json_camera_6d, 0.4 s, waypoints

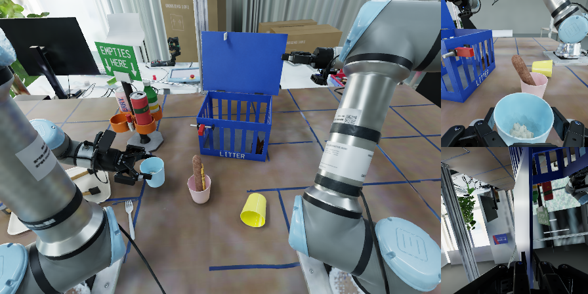R 237 -339 824, -100 -6 6, -9 52 -85, 13. L -218 67 717, 95 21 24, 3 68 -73, 75. Camera 651, -2 -73 -68
{"right": {"position": [0.237, -0.339, 0.824], "rotation": [-0.022, 0.853, 0.522, -0.089, 0.518, -0.851], "gripper": 0.013}, "left": {"position": [-0.218, 0.067, 0.717], "rotation": [0.321, -0.699, -0.639, 0.034, 0.683, -0.730], "gripper": 0.075}}

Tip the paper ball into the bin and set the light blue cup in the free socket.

{"right": {"position": [0.237, -0.339, 0.824], "rotation": [-0.021, 0.852, 0.523, -0.090, 0.519, -0.850], "gripper": 0.013}, "left": {"position": [-0.181, -0.032, 0.669], "rotation": [0.428, -0.728, -0.535, 0.312, 0.675, -0.669], "gripper": 0.035}}
